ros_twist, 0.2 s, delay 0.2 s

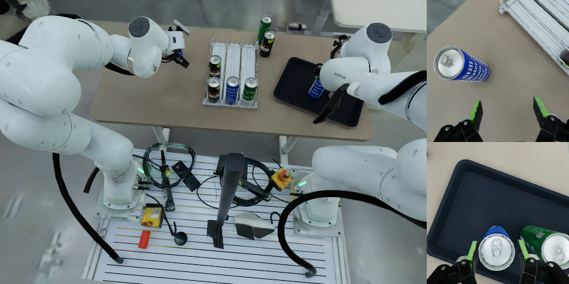R 410 -399 126, 35 0 -94, -1 -100 0, 61. L 476 229 99, 47 -17 -86, -55 -82 -14, 84. Camera -305 16 907, 43 3 -90, 8 -100 1

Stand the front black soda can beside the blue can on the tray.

right_twist: {linear: {x: -0.025, y: 0.024, z: 0.108}, angular: {x: 0.00, y: 0.00, z: 0.00}}
right_gripper: {position: 0.062}
left_twist: {linear: {x: 0.000, y: 0.000, z: 0.000}, angular: {x: 0.00, y: 0.00, z: 0.00}}
left_gripper: {position: 0.084}
